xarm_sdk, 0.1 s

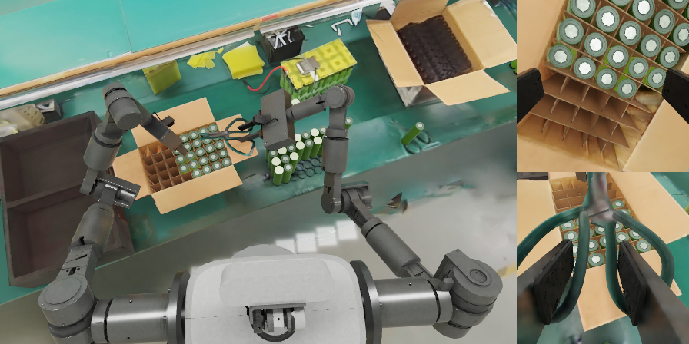R 510 49 289, 0 81 -59, 100 0 0, 33. L 512 279 247, 4 -20 -98, -69 -71 11, 94. Camera 38 23 1234, 34 -2 -94, -6 -100 0
right.set_servo_cartesian([509.7, 48.5, 289.2, -179.9, -54.0, 89.9])
right.set_gripper_position(301)
left.set_servo_cartesian([512.1, 279.3, 247.3, 173.3, -9.5, -43.2])
left.set_gripper_position(850)

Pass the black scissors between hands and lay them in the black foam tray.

right.set_servo_cartesian([509.7, 48.6, 289.3, -179.9, -54.0, 89.9])
right.set_gripper_position(0)
left.set_servo_cartesian([513.6, 219.2, 264.1, 174.6, -14.3, -61.4])
